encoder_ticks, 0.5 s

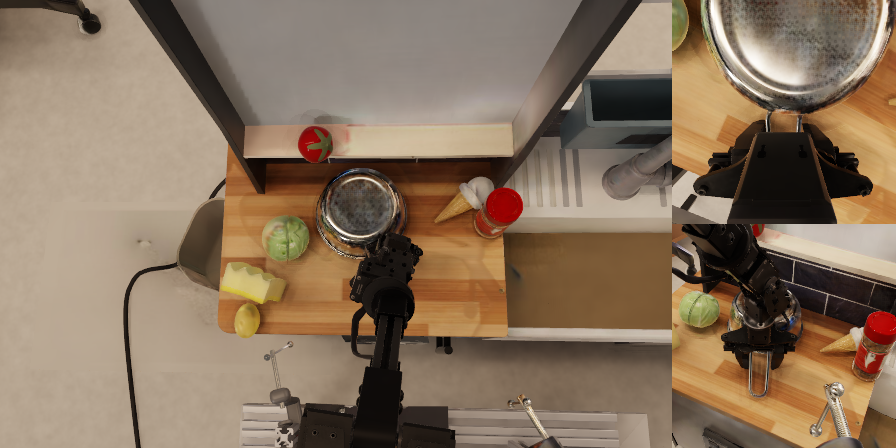R joints -6 10 45 12 30 -43, 259 -5 20, 12 8 -99, 46 -89 -1, 31. Camera 149 0 785, 22 8 -97, 3 -100 -7
1981,2158,2556,2185,2387,1557,31

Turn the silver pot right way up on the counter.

2016,2168,2566,2164,2353,1678,0
